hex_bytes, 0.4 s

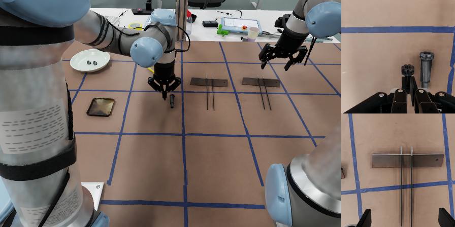R 417 448 625, 1 99 12, 99 0 -11, 89. L -21 541 569, 0 100 0, 100 0 -1, 8. Camera 591, 1 76 65, 100 -1 0

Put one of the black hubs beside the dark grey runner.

8008008008008008000018097F9813800800800ED4
